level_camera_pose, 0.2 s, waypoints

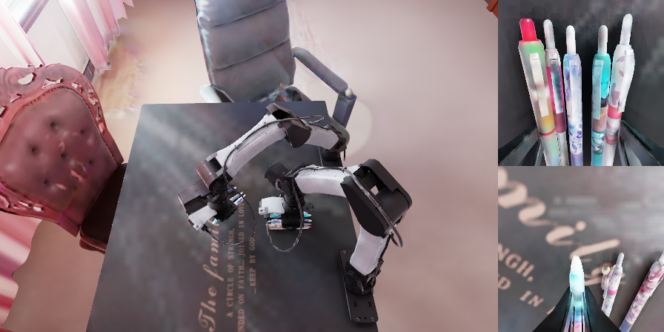R -90 909 440, 1 100 1, -71 0 71, 10. L 133 934 439, 1 100 -1, -1 1 100, 64. Camera 948, 0 82 57, 100 0 0
R477727360501600501429500571010 L533734360501600499499501600064

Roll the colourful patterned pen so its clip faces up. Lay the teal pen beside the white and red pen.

R478723361501600501430500571003 L533733361501600500498500600054
